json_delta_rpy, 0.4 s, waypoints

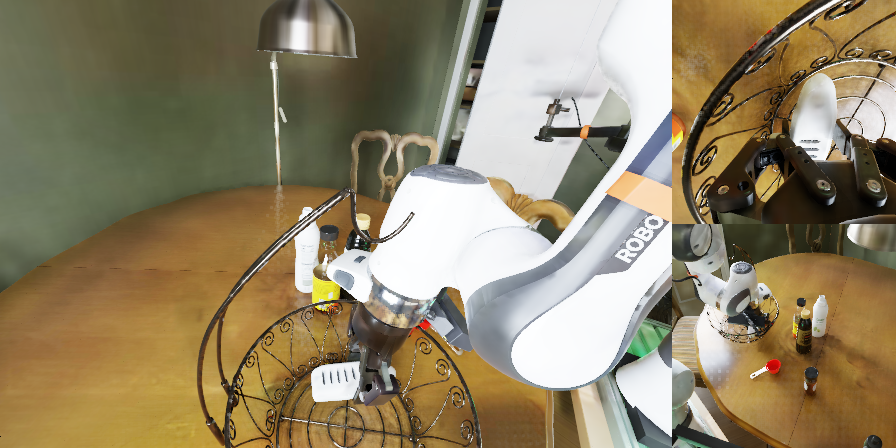R 443 246 43, 13 11 -99, -67 75 -1, 52. Camera 364 487 461, 42 -76 -50, -85 -52 6

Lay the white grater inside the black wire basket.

{"arm": {"position": {"x": 3.7, "y": 8.0, "z": -11.1}, "rotation": {"roll": 1.1, "pitch": -1.4, "yaw": -0.6}, "grip": 0.14}}
